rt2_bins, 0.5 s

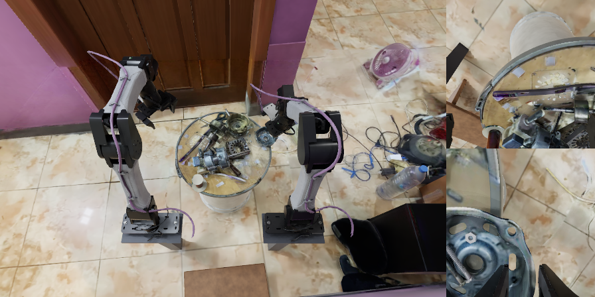R 368 -211 42, 19 14 -97, 56 -83 -1, 19. L 352 217 170, -8 -12 -99, 73 -69 3, 89. Camera -181 -27 968, 45 2 -89, 0 -100 -2

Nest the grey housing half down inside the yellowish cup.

0 130 127 130 128 128 128 198 128 128 128 128 128 128 0
